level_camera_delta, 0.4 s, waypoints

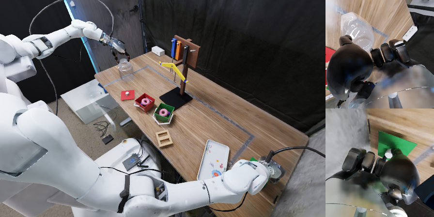R 451 691 194, 21 98 -5, -96 20 -22, 23, tips -22 -144 243, -21 -179 243, -5 -142 145, 21 -138 143, 37 -147 131. L -325 585 996, -4 100 8, 90 1 44, 68, tips -51 127 234, -51 207 231, -20 154 132, 0 155 130, 15 166 116. Camera 750, -1 76 65, 100 1 0

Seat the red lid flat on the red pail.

R424476563500492499477t500500500i500500500 L511480454500518499504t499498500i498504500m500500500r500500500
